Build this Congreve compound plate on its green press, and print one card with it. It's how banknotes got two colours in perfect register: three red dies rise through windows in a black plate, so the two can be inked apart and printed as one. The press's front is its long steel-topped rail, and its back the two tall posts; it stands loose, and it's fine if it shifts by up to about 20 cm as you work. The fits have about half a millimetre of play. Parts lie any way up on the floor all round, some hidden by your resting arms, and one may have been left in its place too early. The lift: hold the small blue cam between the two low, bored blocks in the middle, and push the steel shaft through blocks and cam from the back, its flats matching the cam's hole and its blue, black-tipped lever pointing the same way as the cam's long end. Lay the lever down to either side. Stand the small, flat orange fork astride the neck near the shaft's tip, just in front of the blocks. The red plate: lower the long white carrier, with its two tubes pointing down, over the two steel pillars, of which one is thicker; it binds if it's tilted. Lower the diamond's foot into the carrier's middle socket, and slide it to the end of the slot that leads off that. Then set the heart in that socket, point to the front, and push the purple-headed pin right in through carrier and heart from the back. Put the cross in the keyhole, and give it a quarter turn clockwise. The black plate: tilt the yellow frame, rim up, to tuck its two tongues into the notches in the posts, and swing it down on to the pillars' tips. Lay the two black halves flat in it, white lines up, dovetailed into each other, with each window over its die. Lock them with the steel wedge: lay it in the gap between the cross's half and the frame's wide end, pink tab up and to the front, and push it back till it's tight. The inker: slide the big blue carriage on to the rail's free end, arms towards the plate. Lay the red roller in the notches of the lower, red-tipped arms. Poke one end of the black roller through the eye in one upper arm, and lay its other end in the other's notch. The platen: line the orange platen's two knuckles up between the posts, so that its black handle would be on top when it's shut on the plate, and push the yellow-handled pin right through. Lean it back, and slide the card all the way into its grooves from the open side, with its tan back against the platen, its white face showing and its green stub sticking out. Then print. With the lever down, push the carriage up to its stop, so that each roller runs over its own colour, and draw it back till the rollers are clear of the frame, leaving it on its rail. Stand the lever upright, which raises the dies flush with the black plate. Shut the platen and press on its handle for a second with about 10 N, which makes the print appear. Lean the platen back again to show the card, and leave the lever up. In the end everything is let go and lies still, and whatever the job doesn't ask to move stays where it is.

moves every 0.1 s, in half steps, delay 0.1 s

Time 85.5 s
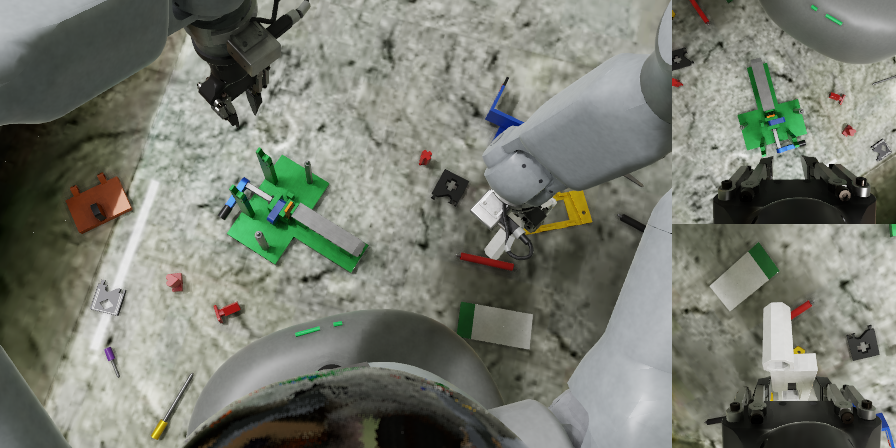C576 R576758318524597503431515570044e579596310 L469703339499600491427493431030e416592281

R450478509501486506490e508484489
R437472511502482511490
R424466514504478511490
R450476509503486507490 Le510490500
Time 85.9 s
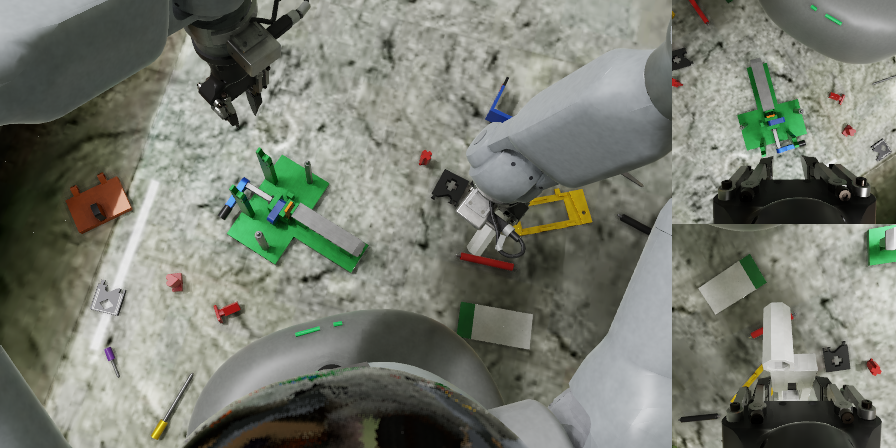C576 R565753320518598506422510562044e579592308 L469703339499600491427493432030e416592281

R448478508501484506490 Le510490500
R437472511502480509490
R424466514504478509490e492478488
R450476509503486507490e500488492
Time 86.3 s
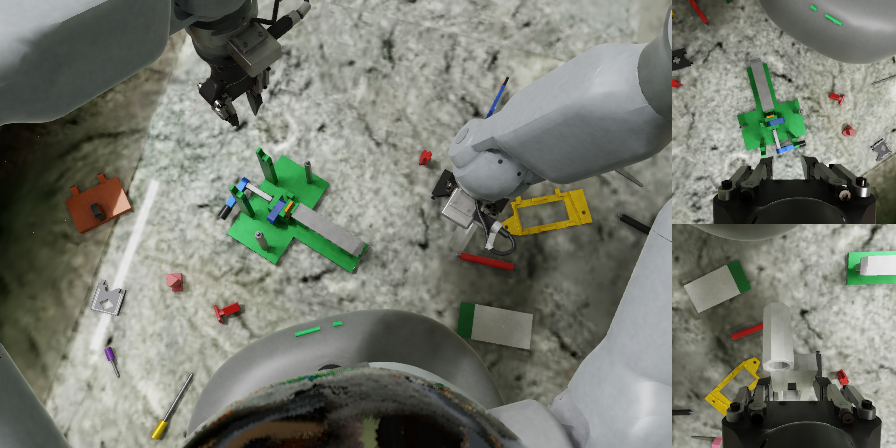C576 R555748321513599510415506553044e576588307 L469703338499600491427493432030e417591281

R448476508503484507490
R437472511505480507490
R424466514504476509490
R448478508503484507490e499490494
